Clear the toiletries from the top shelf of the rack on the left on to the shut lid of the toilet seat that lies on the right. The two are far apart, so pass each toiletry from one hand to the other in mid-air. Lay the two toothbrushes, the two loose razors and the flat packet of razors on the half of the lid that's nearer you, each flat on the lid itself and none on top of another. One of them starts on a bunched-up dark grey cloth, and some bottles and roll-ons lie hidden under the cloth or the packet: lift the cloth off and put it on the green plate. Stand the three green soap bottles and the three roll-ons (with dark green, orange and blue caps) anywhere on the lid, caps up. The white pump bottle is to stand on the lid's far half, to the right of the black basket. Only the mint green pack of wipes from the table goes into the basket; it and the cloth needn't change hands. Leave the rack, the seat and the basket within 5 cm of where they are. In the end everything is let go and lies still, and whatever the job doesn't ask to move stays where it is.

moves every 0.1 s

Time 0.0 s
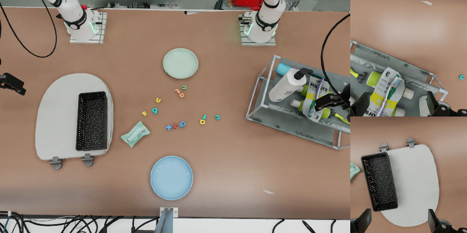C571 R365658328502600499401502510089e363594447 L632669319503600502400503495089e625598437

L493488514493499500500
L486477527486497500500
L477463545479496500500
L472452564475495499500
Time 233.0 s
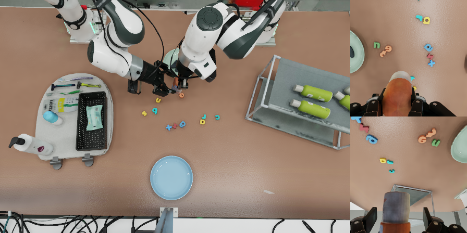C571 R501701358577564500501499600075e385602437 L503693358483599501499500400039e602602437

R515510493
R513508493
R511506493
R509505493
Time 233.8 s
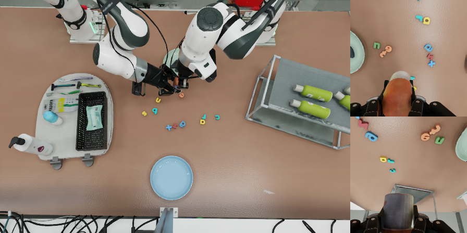C571 R504703356577564499501500600041e387605434 L504693358483599501498501400039e602602437

R499501498500500500460
R498501500500500500462
R497501501500500501462 L498499501
R497501501500500501462 L498499501
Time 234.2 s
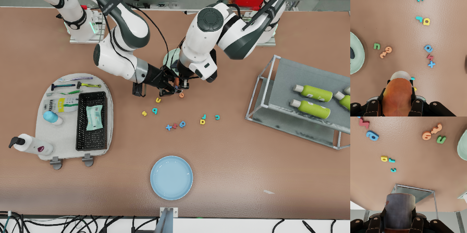C571 R505703355577564499501500600038e387605433 L504694357483599501498501400039e602602437

R497501501 L498499501
R497501501 L498499501
R497501502 L498499501
R497501502 L497499501
R497501502 L498499501
R497501502 L498499501
R497501502 L498499501
R497501502 L498499501
R497501502 L498499501
R497501502 L498499501
R498501502 L498499501
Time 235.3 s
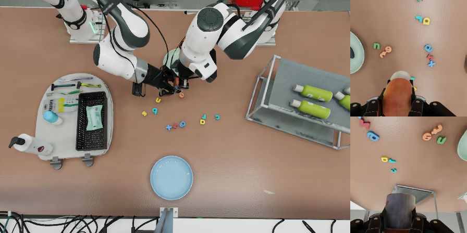C571 R505703355577564499501500600038e387605434 L504694357483599501498500400039e602602437

R498501502
R499501502
hold
hold
hold
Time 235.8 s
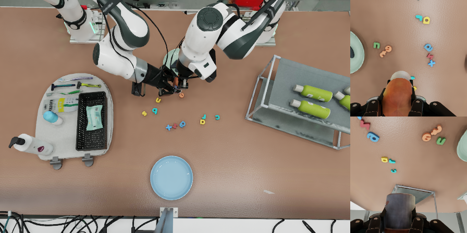C571 R504703356577564499501500600038e387605434 L504694358483599501498500400039e602602437

L501499500501499500523
L501499500501499500523
L501499500501499500523
L501500500501499500517
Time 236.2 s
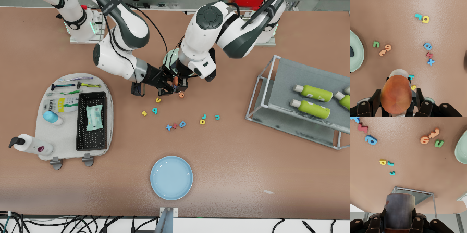C571 R503705357576565499501499600038e387605434 L503692358482598500498499400060e602602438

R503494497 L503504500
R505491495 L504506500
R505491495 L504507500
R504492495 L504507500
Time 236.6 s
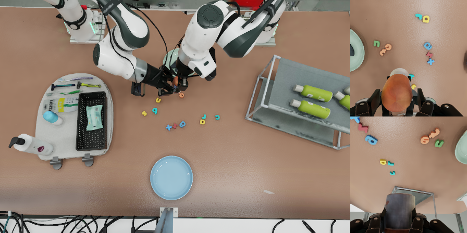C571 R503704356576565499501500600038e387605434 L503692358482598500499500400062e602602438

R503494497 L504506500
R502497499 L502505500
L500503499
L499502499
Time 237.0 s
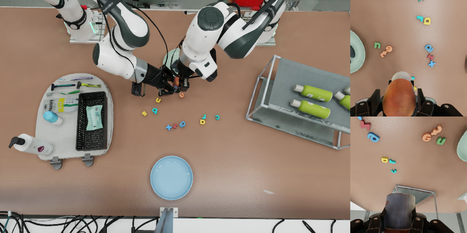C571 R504703355577564499502500600038e387605434 L504693358483599501499501400062e602602438

R490512501 L505488498
R479522501 L512475498500502500500
R475526500 L515469497
R464521498500499498490 L528471496499504499500
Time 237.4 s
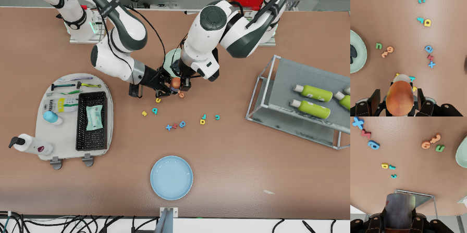C571 R499707355575566499502500600038e386605433 L506690357483599502500502400062e603601438

R458513496500499496490 L540478496498506499500
R453505495500500495490 L549485496498507499500
R461500497499500496490 L543491498498506499500
R459494500499500496490 L546495500498506498500
